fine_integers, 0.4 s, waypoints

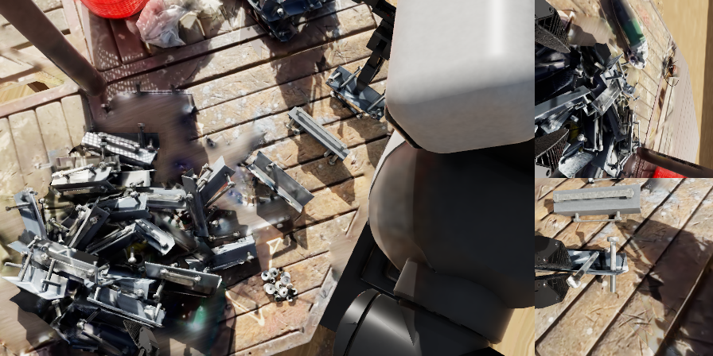R 158 -243 45, 3 49 -87, -18 -86 -48, 4. L 376 453 208, 76 -28 -58, -35 -94 0, 92. Camera 171 210 1165, 7 -15 -99, -90 -45 0
15794,-24274,4490,-26196,2445,226,440,37601,45309,20807,26124,-4637,13481,9240

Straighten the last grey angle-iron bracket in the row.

15634,-24256,3478,-26120,2478,120,0,37601,45309,20807,26124,-4637,13481,9240
